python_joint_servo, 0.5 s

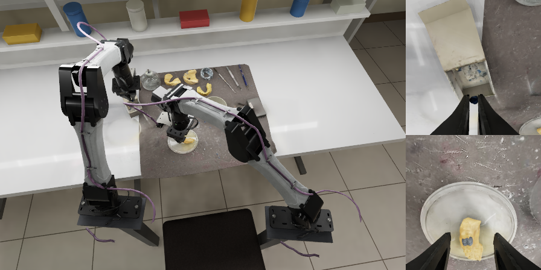R joints 56 152 137 -75 0 -16, 286 107 30, 0 1 -100, 95 -32 0, 45. L joints 1 125 101 -67 0 -11, 417 318 77, -2 0 -100, 21 -98 0, 9. Camera -176 5 872, 49 2 -87, 6 -100 1
right.servo_j([0.970, 2.653, 2.398, -1.311, -0.003, -0.272])
right.gripper.move(0.045)
left.servo_j([0.017, 2.186, 1.764, -1.162, 0.001, -0.198])
left.gripper.move(0.009)

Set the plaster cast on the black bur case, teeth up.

right.servo_j([0.970, 2.676, 2.384, -1.304, -0.006, -0.262])
right.gripper.move(0.044)
left.servo_j([0.017, 2.186, 1.766, -1.162, 0.001, -0.198])
left.gripper.move(0.005)
